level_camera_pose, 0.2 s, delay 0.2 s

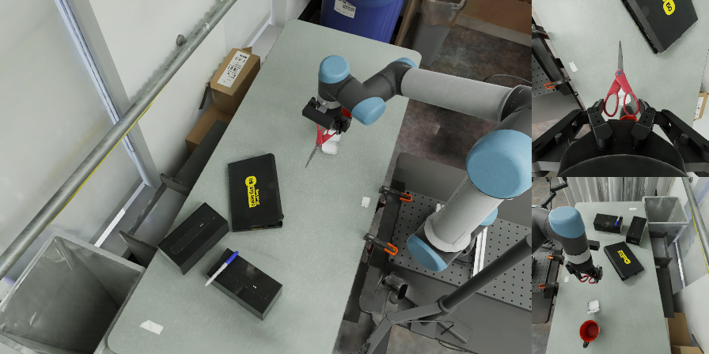R 200 1069 837, 9 99 14, -82 -1 58, 67. Camera 1291, 0 86 52, 100 0 0
R550767459509599514418499558067

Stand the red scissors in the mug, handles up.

R570760496523592533418500557027
